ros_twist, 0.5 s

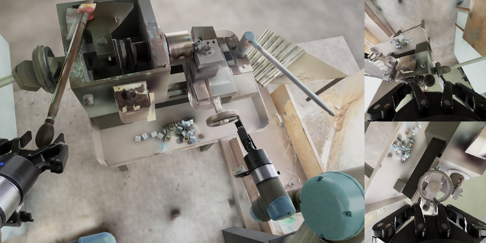R 494 -187 959, 96 0 -28, 24 50 83, 37. L 510 369 1227, 66 -23 -71, 33 94 0, 63. Camera 315 190 1795, 27 -20 -94, -26 -96 13

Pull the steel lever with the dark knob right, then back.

right_twist: {linear: {x: -0.001, y: 0.026, z: 0.042}, angular: {x: -0.75, y: 0.01, z: 0.21}}
right_gripper: {position: 0.037}
left_twist: {linear: {x: 0.000, y: 0.000, z: 0.000}, angular: {x: 0.00, y: 0.00, z: 0.00}}
left_gripper: {position: 0.062}
